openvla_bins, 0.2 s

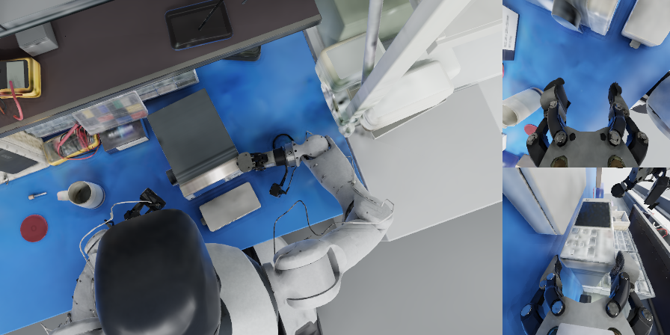R -34 -3 1358, -96 24 12, -15 -14 -98, 93. L -298 149 1275, 20 -24 95, 77 64 0, 75. Camera 1394, -1 -16 -99

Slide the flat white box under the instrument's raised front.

128 128 128 128 128 128 111 142 130 131 124 127 137 158
